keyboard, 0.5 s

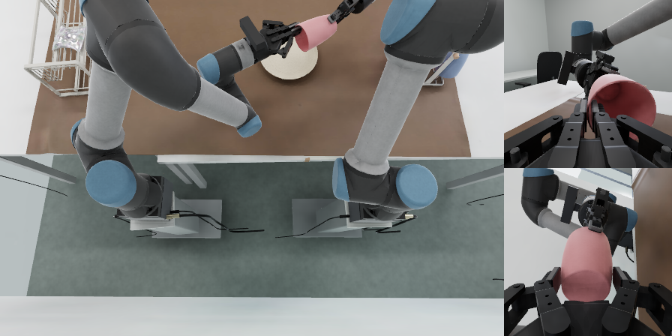R 218 698 624, -74 5 -67, -18 95 26, 60. L 123 697 606, 87 0 49, 49 1 -87, 6. Camera 973, 0 97 26, 100 0 0

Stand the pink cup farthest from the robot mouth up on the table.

R> d6 w3 z18 L> x6
